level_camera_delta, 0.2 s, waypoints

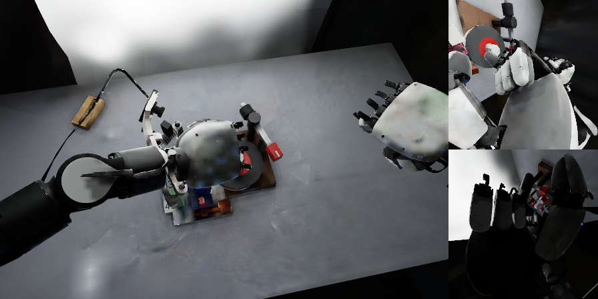R 271 448 233, -30 95 7, 66 26 -70, 34, tips 43 104 69, 46 44 74, 27 74 4, 40 74 -9, 51 73 -27. L -41 483 214, 2 100 -3, 96 -1 27, 23, tips 35 -97 69, 35 -47 70, 12 -75 5, 24 -77 -10, 38 -77 -26. Camera 640, 0 90 43, 100 0 0

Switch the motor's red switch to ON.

R501502499500500501505t500499500i500500500 L481510478501502501497t500500500i500500500
